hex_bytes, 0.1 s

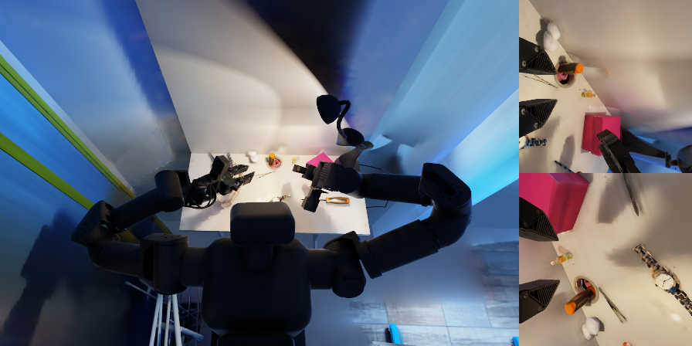R 169 1045 566, -21 81 55, -91 -37 18, 46. L -44 1008 543, 66 50 57, 65 0 -76, 29. Camera 1173, 0 88 47, 100 0 0

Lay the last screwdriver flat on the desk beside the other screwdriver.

7E98A59277CA73567A81B800800800800800800B75
